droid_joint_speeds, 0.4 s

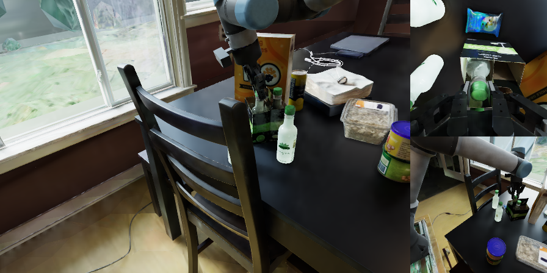R joints -189 -56 80 -111 -108 -82, 686 -51 163, -9 -30 -95, 96 -29 0, 25. Camera 96 396 482, 77 -34 -53, -45 -89 -8

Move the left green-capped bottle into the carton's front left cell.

[0.00, 0.00, 0.00, 0.00, 0.00, 0.00, 0.58]
